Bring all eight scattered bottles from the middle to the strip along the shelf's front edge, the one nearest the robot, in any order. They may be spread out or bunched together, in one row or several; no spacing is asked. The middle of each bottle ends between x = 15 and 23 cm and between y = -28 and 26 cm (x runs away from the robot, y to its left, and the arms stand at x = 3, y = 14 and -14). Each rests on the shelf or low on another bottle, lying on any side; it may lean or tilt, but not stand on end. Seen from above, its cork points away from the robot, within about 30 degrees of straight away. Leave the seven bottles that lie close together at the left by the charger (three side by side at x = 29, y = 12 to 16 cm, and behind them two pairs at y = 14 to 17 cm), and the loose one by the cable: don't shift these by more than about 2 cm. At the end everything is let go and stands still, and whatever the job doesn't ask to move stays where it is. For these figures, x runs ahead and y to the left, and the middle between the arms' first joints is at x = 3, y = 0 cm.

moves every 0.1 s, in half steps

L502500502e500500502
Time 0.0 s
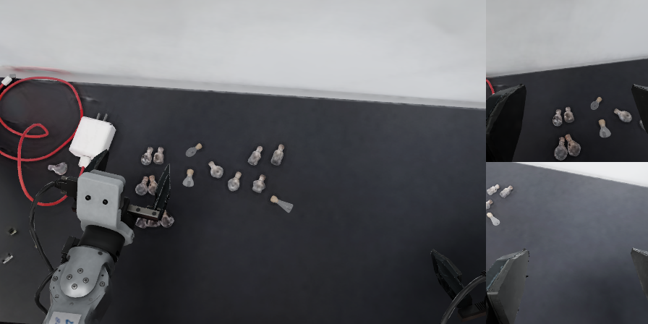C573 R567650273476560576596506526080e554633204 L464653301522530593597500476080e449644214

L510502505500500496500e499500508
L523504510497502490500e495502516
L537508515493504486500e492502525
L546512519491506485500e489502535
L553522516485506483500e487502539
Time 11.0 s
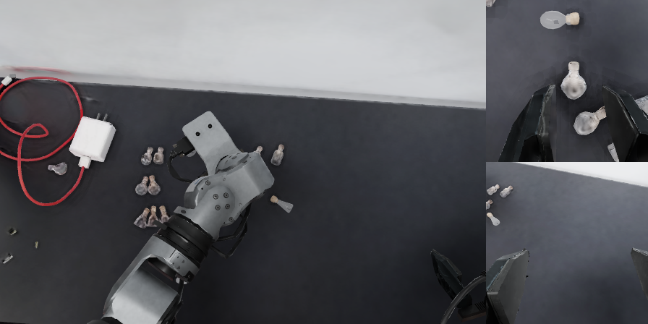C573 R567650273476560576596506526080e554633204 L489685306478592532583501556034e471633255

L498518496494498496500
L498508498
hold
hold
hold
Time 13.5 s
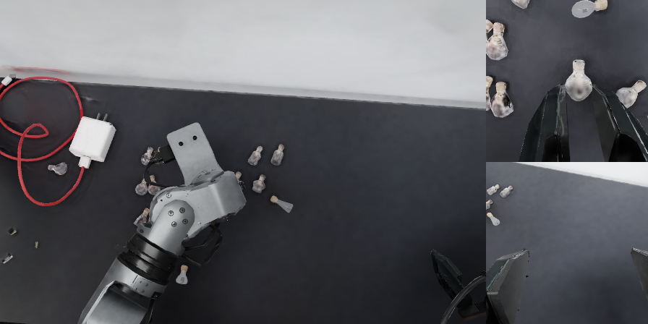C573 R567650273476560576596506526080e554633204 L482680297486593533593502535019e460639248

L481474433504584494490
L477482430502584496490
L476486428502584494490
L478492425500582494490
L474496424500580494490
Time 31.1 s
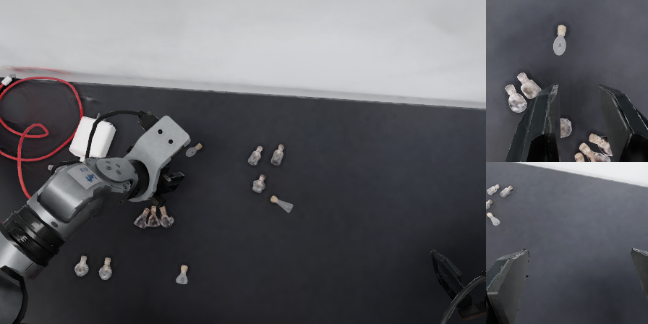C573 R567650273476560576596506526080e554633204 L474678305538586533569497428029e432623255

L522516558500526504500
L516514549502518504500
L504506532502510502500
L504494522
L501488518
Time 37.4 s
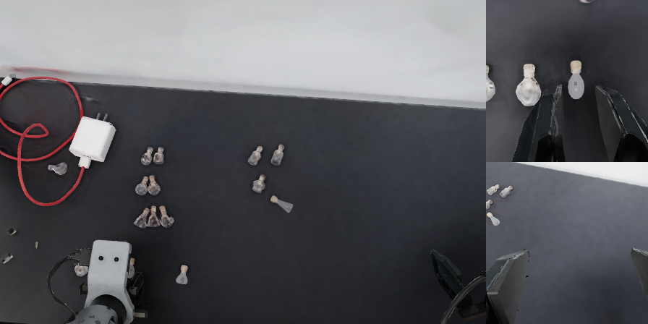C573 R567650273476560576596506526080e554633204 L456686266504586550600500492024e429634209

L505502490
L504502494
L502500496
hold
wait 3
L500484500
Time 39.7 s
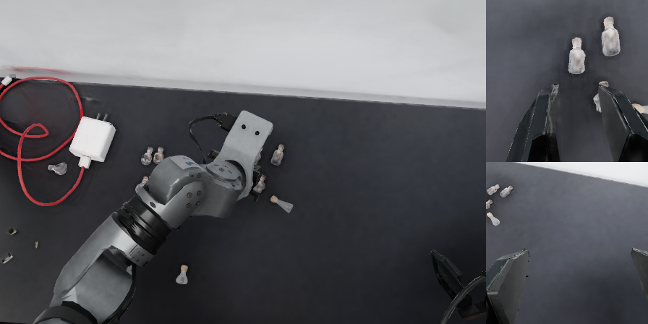C573 R567650273476560576596506526080e554633204 L501680306524588542588498453028e458631260

L514504529
L505494520
L505486516
L507482516
L505482516
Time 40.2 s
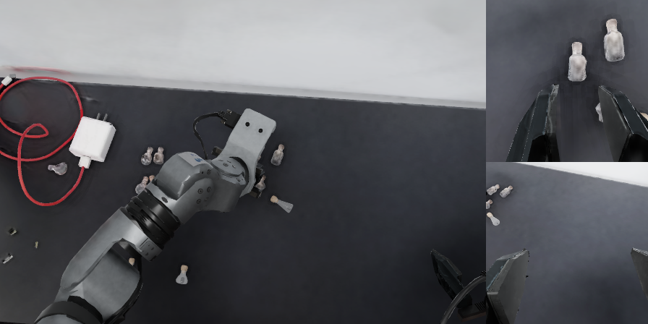C573 R567650273476560576596506526080e554633204 L501682308524588541588498452028e460629261

L505482516
L505486512
L503492508
L502496506
L500498504
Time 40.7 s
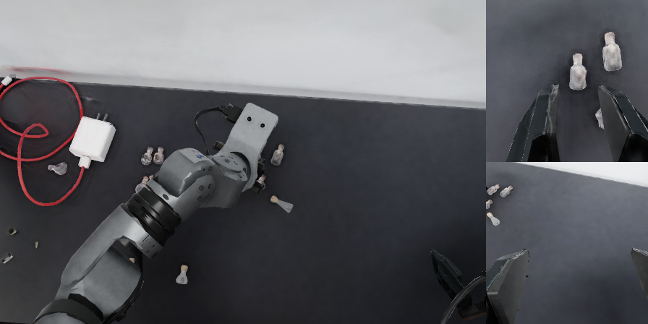C573 R567650273476560576596506526080e554633204 L502680309524587543588499452028e461628262

hold
hold
hold
L504512504
L508524505
L504532506
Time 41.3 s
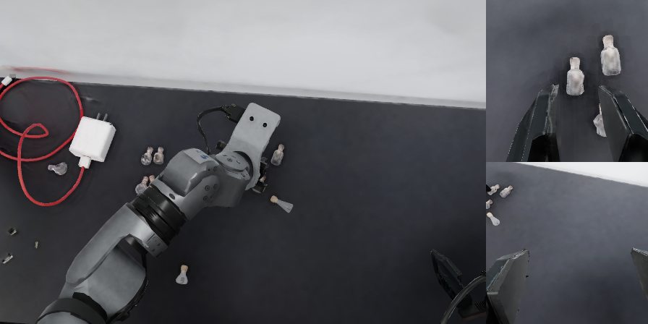C573 R567650273476560576596506526080e554633204 L503682310525587543588498452028e462628262

L500534502
L498524502
L498514502
L498506500
L500502500
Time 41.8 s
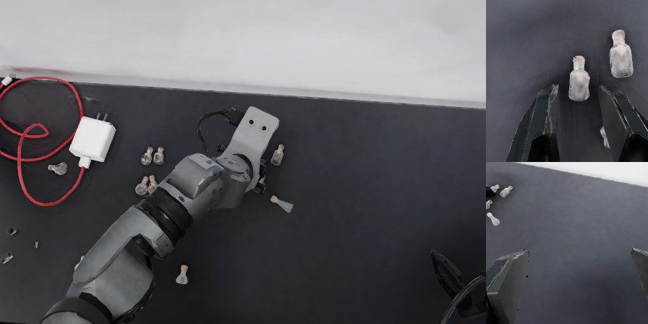C573 R567650273476560576596506526080e554633204 L503686310524587543588499453028e464628261

hold
hold
L500502498500500500472
L500500498500498500472
L502500500500498500485
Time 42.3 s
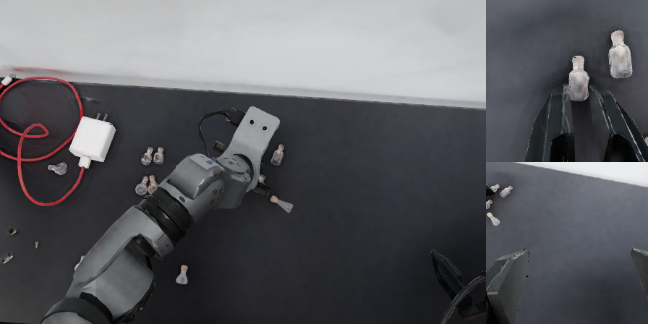C573 R567650273476560576596506526080e554633204 L503686311524587543588499453014e464628261

L502502498500500500487
L500502498498500500487
L500500500500500500487
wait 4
L500484498
L498466498
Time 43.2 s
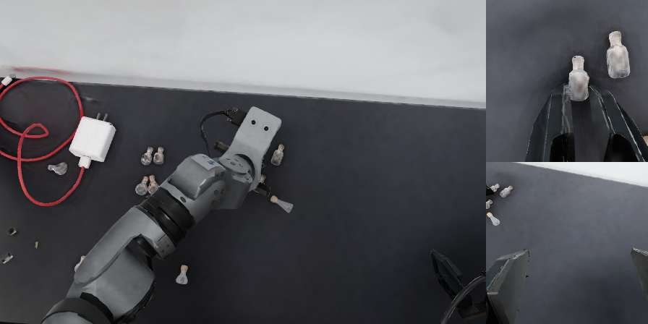C573 R567650273476560576596506526080e554633204 L503685311523587544588500452014e463629260

L482456473498494498490
L464456447496488498490
L444462416498480496490
L434464403502478496490
L422470396506474496490
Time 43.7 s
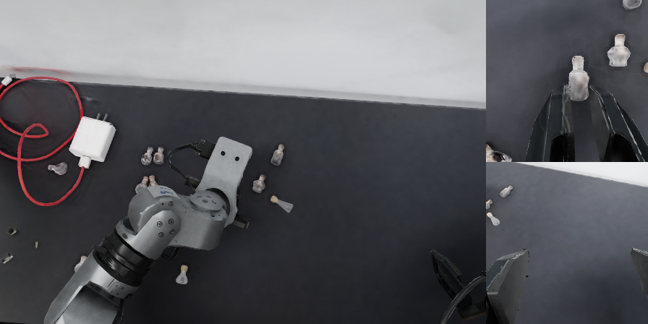C573 R567650273476560576596506526080e554633204 L491680294517589543594500465014e452638248

L418474398508474495490
L420482396506474496490
L420488396506474498490
L431496405504476498490
L436502417506478498490
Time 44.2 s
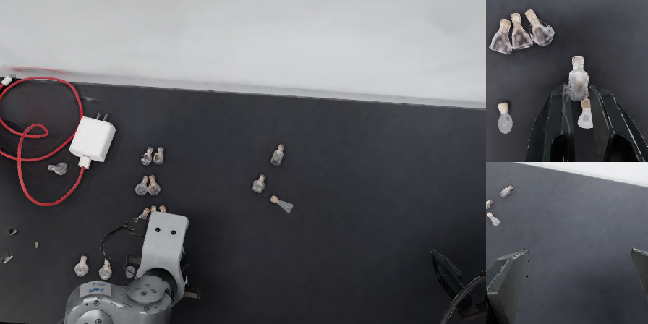C573 R567650273476560576596506526080e554633204 L473680271508588547599499484014e440643221

L449516440506484498490
L460526453506488500490
L480530475504494500490
L493532484
L497524490
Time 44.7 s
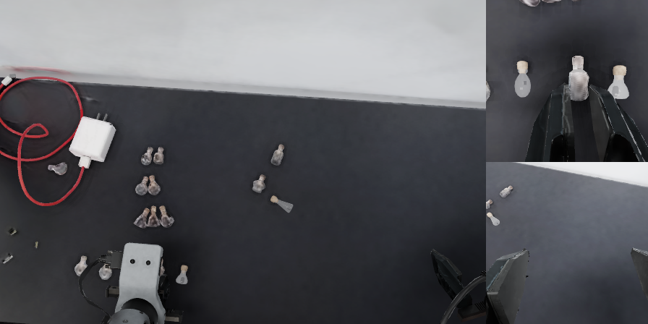C573 R567650273476560576596506526080e554633204 L467684265506586551600499491014e435638210

L497518486
L497508484496500502514
L497506484494500502513
L499504484496500500510
L499504484
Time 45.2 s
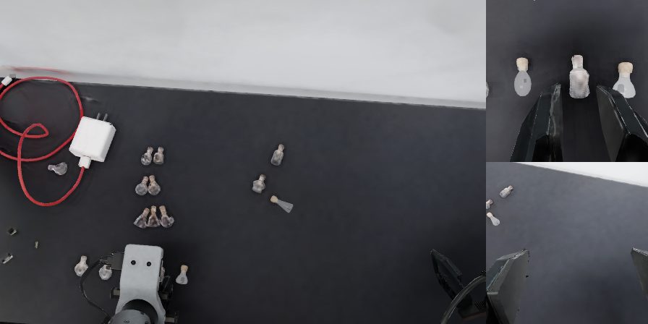C573 R567650273476560576596506526080e554633204 L467685264505586550600500491026e435638210

L499502490
L499502492
L499504490
L499502492
L500502496
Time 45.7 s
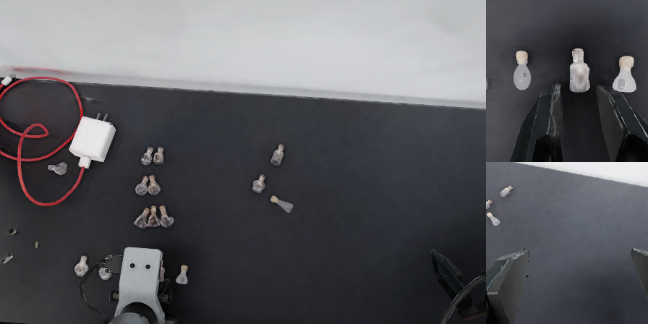C573 R567650273476560576596506526080e554633204 L467685263505587550600499491026e435638209

hold
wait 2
L500484498
L500468498
L476450502
L454444505504500500500
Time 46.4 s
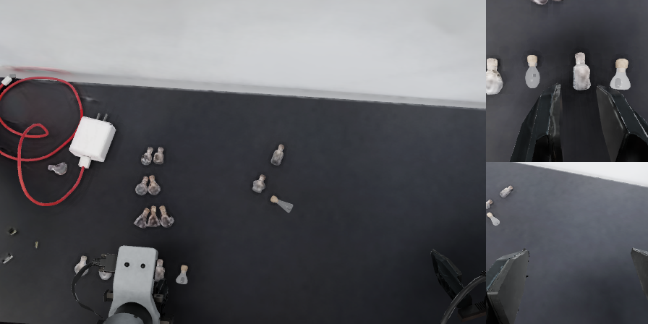C573 R567650273476560576596506526080e554633204 L464680264505586550600500491026e433636208

L413452513508500499512
L389462518512498497512
L374470528516498497514
L376472535520496495509e454414471
L381478539520496500505
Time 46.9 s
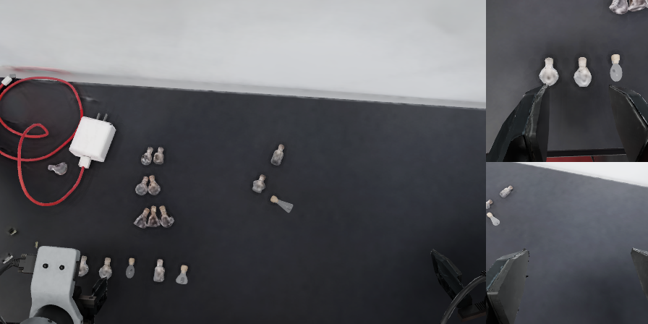C573 R567650273476560576596506526080e554633204 L442675264507584554599498490044e421621202

L392480536520496500500
L412484531516496503500
L422486524512496505500
L447490518508498505500
L465492513506498506500
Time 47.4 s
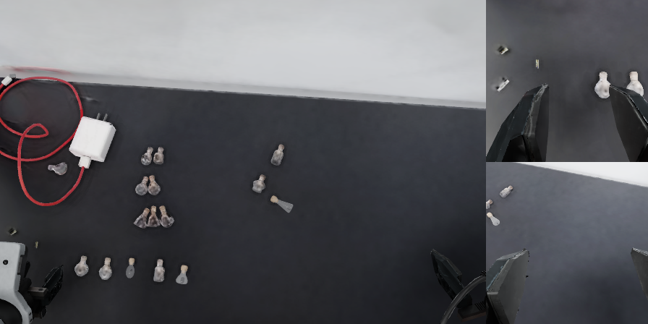C573 R567650273476560576596506526080e554633204 L429673268508580560600497491045e418615201

L479494508504498506500
L480494505502496506500
L482494505502496504500
L482494505
L486496503
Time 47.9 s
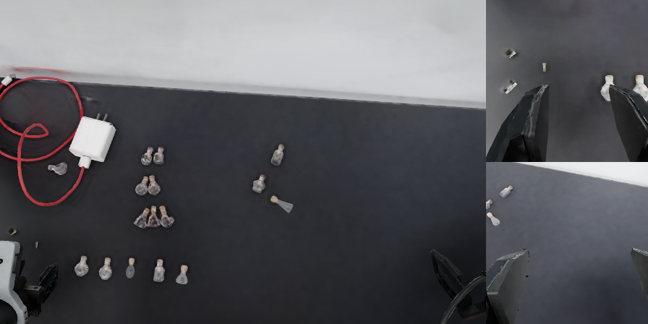C573 R567650273476560576596506526080e554633204 L427673268507579561600498492045e418614201

L492498503
hold
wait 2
R496500502e500500502
R487502511500494502500e502500506
R472502524502488504500e505502514
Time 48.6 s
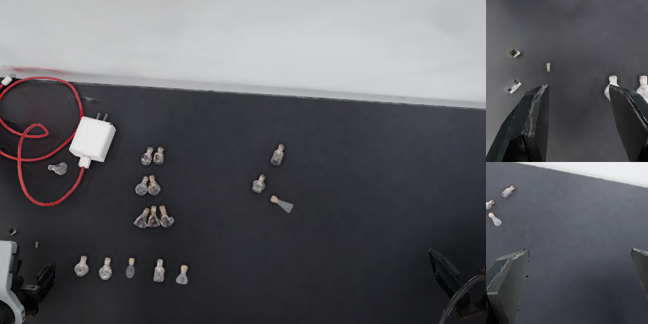C573 R566650273474560576596507528080e554634204 L426673269506579561600499492045e418614200

R455504538502482506500e506502524
R437506545505476508500e508502529
R422508552505470508500e509500535
R406510553503464510500e511498541
R394510554503460510500e512498547
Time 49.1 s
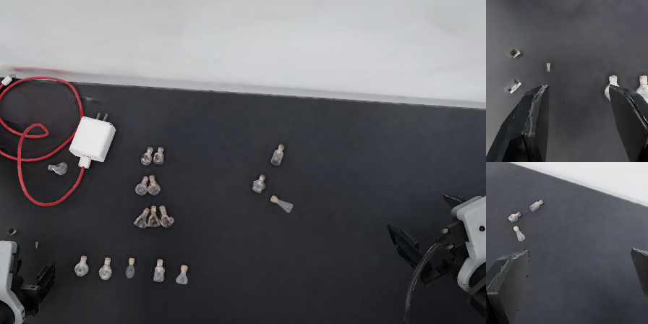C573 R551651284457556571588509546080e556634212 L426673269506579561600499492045e418614200

R385512547501458508500e510494551
R379514541498458506500e510492553
R376516531496458504500e508488558
R377520521494458502500e508486558
R382526511492460499500e506482558
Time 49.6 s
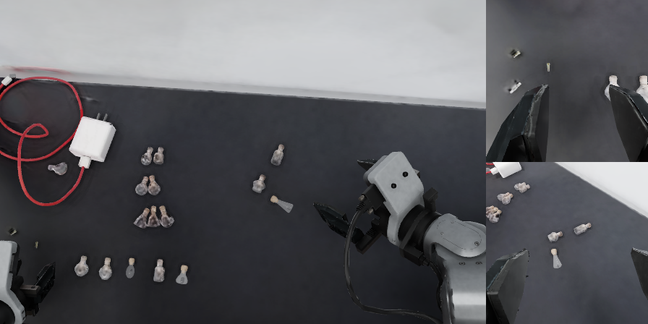C573 R527654293437556554570511570080e558631224 L426673269506579561600499492045e418614200

R394532502490462495500e506478558
R407540495489466491500e504476556
R423546488487470489500e504474552
R441550484487474485500e502472550
R459550485489480481500e502470548
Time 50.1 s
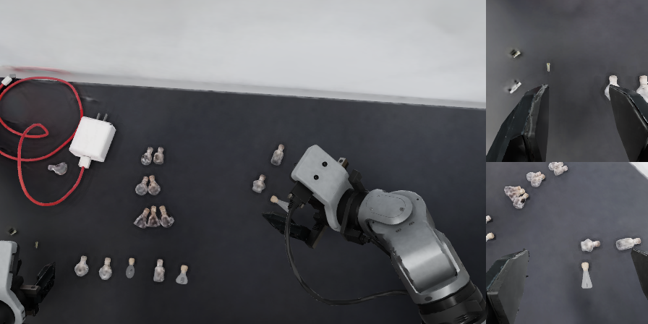C573 R510663292433566534553511584080e559626236 L426673269506579561600499492045e418614200

R477552486490484477500e501468544
R493552488490488477500e501468540
R507550491490492475500e501468536
R520544497492498475500e500468532
R530538502496500476500e500470528
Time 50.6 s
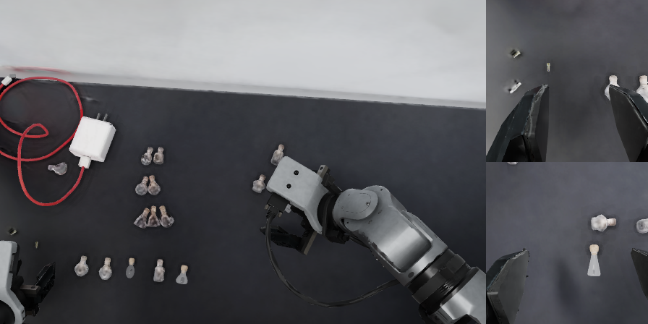C573 R511673289444580524548507588080e560619244 L426673269506579561600499492045e418614200

R535532505496502478500e500474522
R535526509498504480500e500476520
R531516512501504482500e499480516
R527510512501504486500e501484512
R517502513503504492500e501488508
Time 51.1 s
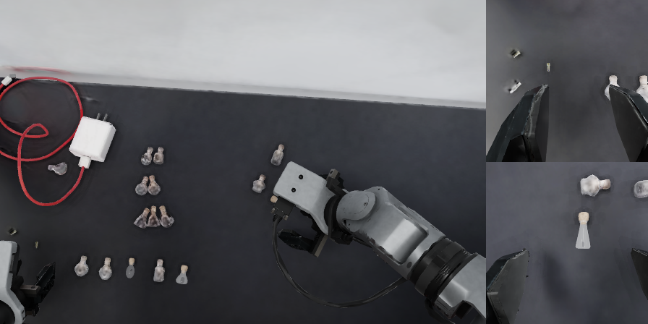C573 R517679289456587522549503587080e560615247 L426673269506579561600499492045e418614200

R509496513e500492506
R503492514
R499490514
R499490514
R499488514
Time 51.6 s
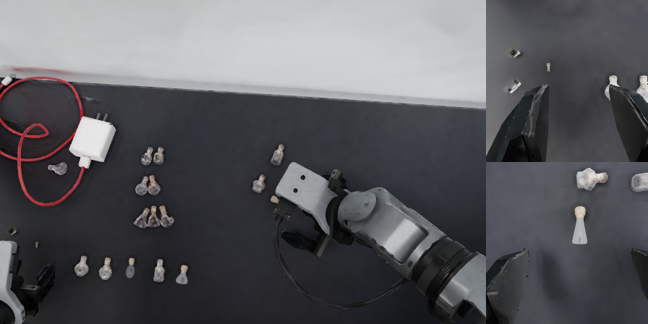C573 R518679289457587523550501587080e560614247 L426673269506579561600499492045e418614200

R499492512
R501494510
R500496506
R498496504
hold
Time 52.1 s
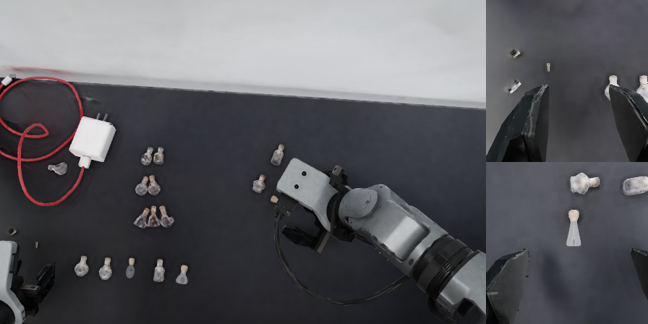C573 R518678290457587524550500586080e560614248 L426673269506579561600499492045e418614200

hold
hold
hold
R494504500498500500460
R490508503500502500460
R490516503500502500462
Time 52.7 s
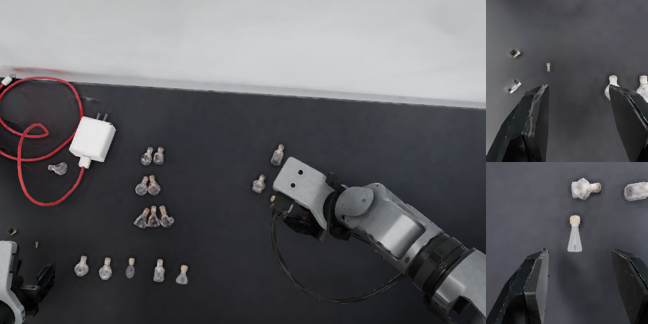C573 R517679291457587525550501586042e559615248 L426673269506579561600499492045e418614200

R492522503500502500481
R496530500498502500492
R500536498
R506536496
R506532496
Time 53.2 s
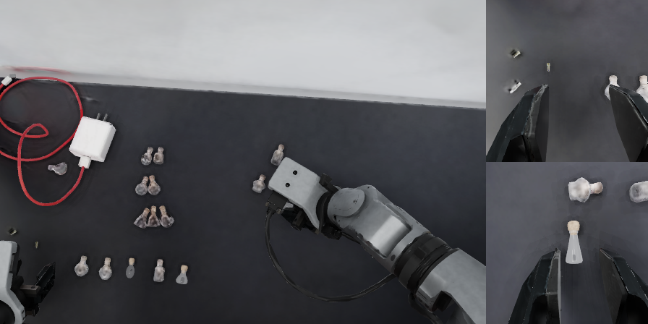C573 R516684292457586526552501585029e556618249 L426673269506579561600499492045e418614200

R506522494
R504516494
R503510492
R501510492
R501508492
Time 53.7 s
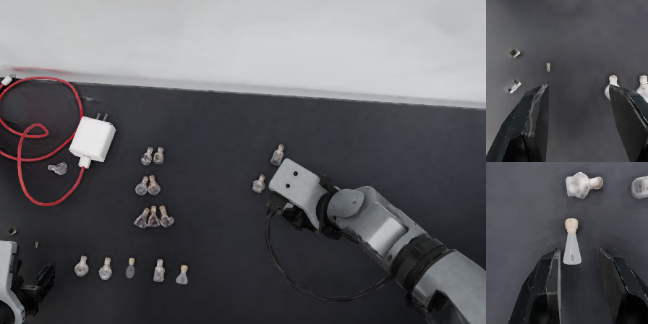C573 R516686292457586526553501585029e555619249 L426673269506579561600499492045e418614200

R501508492
R502506494
R502504496
hold
hold
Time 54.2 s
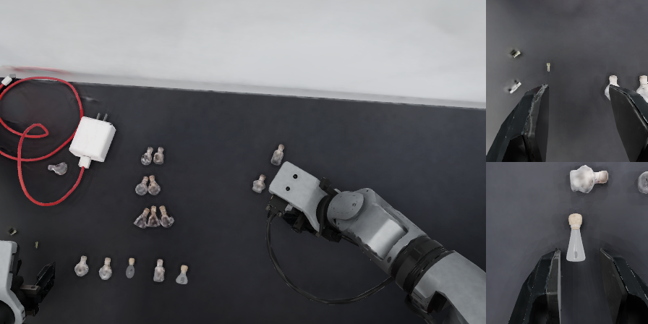C573 R516686291457587525552501585029e555619248 L426673269506579561600499492045e418614200

R500500498500500500471
R500500500500500500471
R500500500500500500485
R500500500500500500488
R500500500500500500488
R500500500500500500488
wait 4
R500480500
